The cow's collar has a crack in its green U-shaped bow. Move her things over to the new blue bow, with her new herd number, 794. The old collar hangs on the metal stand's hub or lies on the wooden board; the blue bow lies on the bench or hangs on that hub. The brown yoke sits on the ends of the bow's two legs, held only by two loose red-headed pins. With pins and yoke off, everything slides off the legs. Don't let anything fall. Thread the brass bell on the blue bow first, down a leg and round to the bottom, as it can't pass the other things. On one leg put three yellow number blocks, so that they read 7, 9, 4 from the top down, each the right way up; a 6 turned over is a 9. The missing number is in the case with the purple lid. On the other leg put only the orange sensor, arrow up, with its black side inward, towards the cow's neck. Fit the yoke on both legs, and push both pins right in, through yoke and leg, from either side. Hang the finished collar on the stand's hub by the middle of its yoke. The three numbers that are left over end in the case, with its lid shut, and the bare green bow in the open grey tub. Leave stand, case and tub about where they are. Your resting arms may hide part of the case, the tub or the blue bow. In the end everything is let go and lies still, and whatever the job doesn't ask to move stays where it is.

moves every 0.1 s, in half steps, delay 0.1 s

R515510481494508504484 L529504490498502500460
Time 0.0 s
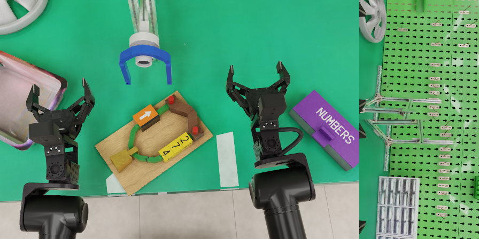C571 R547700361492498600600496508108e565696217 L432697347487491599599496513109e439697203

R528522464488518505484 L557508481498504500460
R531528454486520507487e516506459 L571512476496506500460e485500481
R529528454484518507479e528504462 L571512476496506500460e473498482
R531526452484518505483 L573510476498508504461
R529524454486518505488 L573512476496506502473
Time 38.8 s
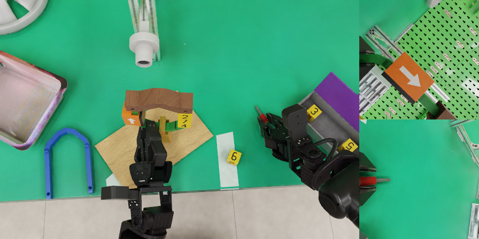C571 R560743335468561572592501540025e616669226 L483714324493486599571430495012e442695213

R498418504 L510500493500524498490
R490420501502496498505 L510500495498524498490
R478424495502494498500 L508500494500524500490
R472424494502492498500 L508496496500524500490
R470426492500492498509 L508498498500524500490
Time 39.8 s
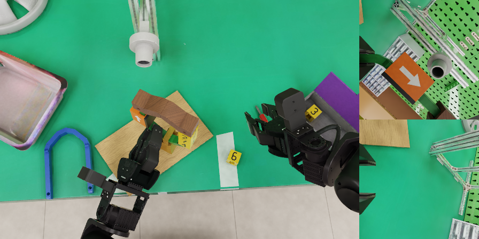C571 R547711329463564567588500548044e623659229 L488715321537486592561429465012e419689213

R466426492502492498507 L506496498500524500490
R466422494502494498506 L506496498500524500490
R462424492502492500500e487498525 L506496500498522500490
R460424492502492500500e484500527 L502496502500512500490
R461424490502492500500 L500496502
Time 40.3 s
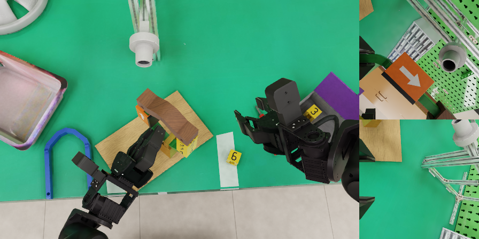C571 R539696325460566564584499554053e622656235 L490715320555487583553429454012e412685216

R460424492502492500500 L500500502
R460424492502492500500
R458426492502492500500
R458426492502492500500
R457432490502490500500
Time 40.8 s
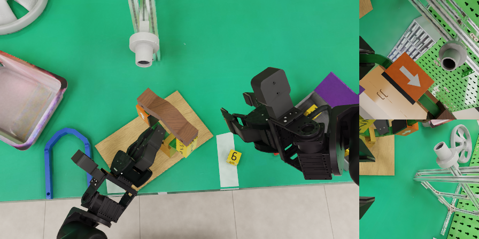C571 R529680321456567560581500559053e617654243 L491714320555486582552429453012e411685216

R453436485500490498500
R451440483500490498500
R443448483500488498500
R437460478500488498500
R435466476500486498500
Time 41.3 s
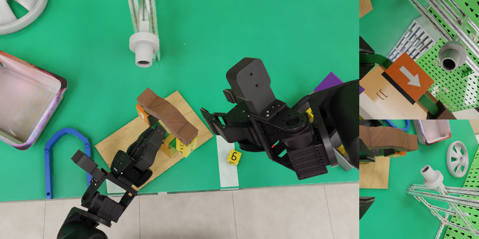C571 R517668316452569555575500566053e609649254 L491714321555486582552429453012e411685216

R433482478498486498500
R431498480498486498500
R431508478498486498500
R442524501500492500500
R451538521
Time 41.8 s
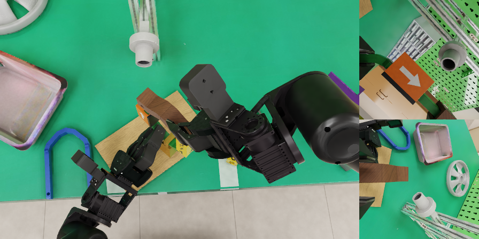C571 R501667311448571548567500574053e599648262 L491714321555486582552429453012e411685216

R463538518
R475526509
R485516509
R492510506498498500467
R496504500498498500467
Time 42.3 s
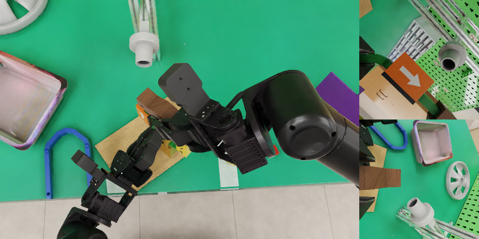C571 R494673315447571547566500575049e593652264 L491714321555486582552429453012e411685216

R500498502500500498476
R500496502502500500487
R500496502502500500487
R502498500500502500487
R502480502
